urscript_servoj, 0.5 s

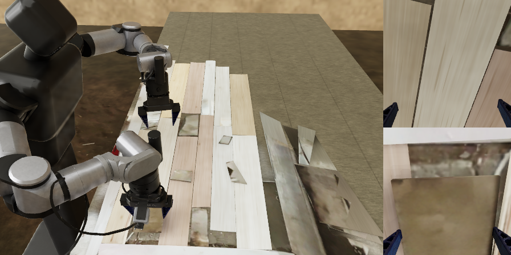R joints -61 -68 55 -103 -82 82 46, 369 -240 44, 1 0 -100, -100 -3 -1, 91. L joints -68 67 -54 -115 85 89 -79, 340 183 97, 0 0 -100, 97 26 0, 103. Camera 565 -887 875, -7 80 -59, 100 8 -1
servoj([-1.0679, -1.1852, 0.9520, -1.7912, -1.4282, 1.4233, 0.8096]) # right
rq_move(29) # right
servoj([-1.1839, 1.1632, -0.9389, -2.0034, 1.4872, 1.5618, -1.3830]) # left
rq_move(2) # left

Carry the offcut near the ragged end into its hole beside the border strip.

servoj([-1.0218, -1.2258, 0.9497, -1.8052, -1.4254, 1.3882, 0.7971]) # right
rq_move(46) # right
rq_move(1) # left
